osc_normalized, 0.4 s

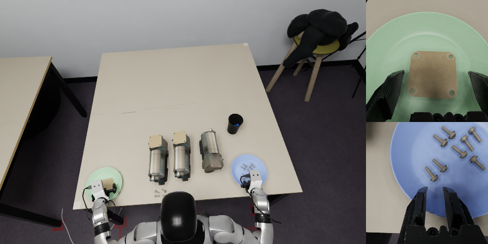R 218 -335 44, 63 1 -77, -1 -100 -2, 19. L 255 384 36, 77 12 -63, 17 -99 2, 81. Camera -86 -8 1174, 52 -2 -85, -7 -100 -2

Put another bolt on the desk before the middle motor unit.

[0.052, 0.005, -0.033, -0.001, 0.005, 0.000, 0.49, 0.000, -0.002, -0.001, 0.000, 0.000, 0.000, -1.00]
